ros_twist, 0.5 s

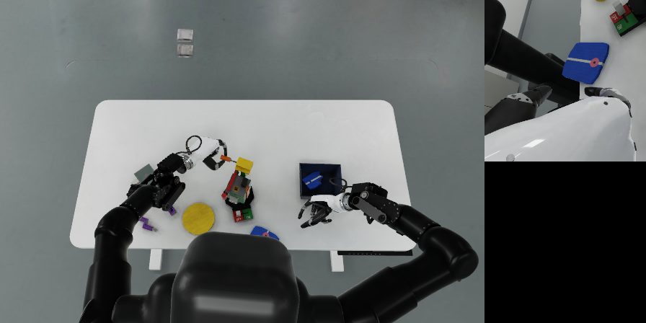R 277 -213 118, -44 78 -46, 75 4 -66, 39, tips -19 114 202, -18 176 219, -32 110 174, -53 115 167, -72 125 156. L 514 29 98, -12 -73 -68, 93 -32 18, 13, tips 30 117 189, 33 168 199, 39 126 149, 60 131 142, 82 135 135. Camera 15 -40 1221, 40 1 -92, -2 -100 -2

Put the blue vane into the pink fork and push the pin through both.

right_twist: {linear: {x: -0.085, y: 0.046, z: -0.002}, angular: {x: 0.23, y: 0.42, z: -0.52}}
right_gripper: {position: 0.039}
right_thumb: {thumb_x: 0.000, thumb_y: 0.000, thumb_z: 0.000}
right_index: {index_x: 0.000, index_y: 0.000, index_z: 0.000}
right_middle: {middle_x: 0.000, middle_y: 0.000, middle_z: 0.000}
right_ring: {ring_x: 0.000, ring_y: 0.000, ring_z: 0.000}
right_little: {little_x: 0.000, little_y: 0.000, little_z: 0.000}
left_twist: {linear: {x: 0.000, y: 0.000, z: 0.000}, angular: {x: 0.00, y: 0.00, z: 0.00}}
left_gripper: {position: 0.000}
left_thumb: {thumb_x: 0.000, thumb_y: 0.000, thumb_z: 0.000}
left_index: {index_x: 0.000, index_y: 0.000, index_z: 0.000}
left_middle: {middle_x: 0.000, middle_y: 0.000, middle_z: 0.000}
left_ring: {ring_x: 0.000, ring_y: 0.000, ring_z: 0.000}
left_little: {little_x: 0.000, little_y: 0.000, little_z: 0.000}
